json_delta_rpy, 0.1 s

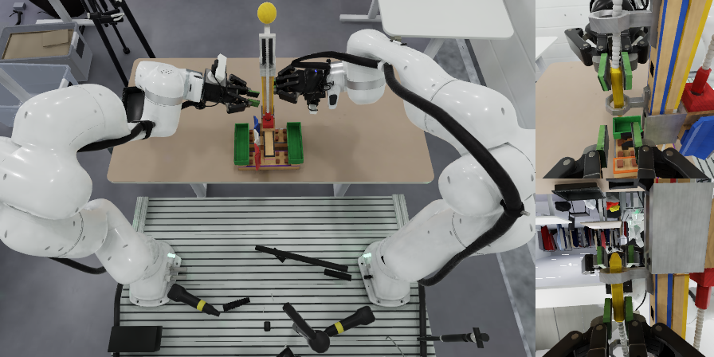R 443 4 299, -2 98 -18, -100 -2 0, 13. L 443 44 243, 1 -94 -35, -100 -2 0, 26. Camera -192 -1 1043, 41 1 -91, 0 -100 -1

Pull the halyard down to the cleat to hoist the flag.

{"right": {"position": {"x": 0.1, "y": -0.5, "z": -1.8}, "grip": 0.00}}
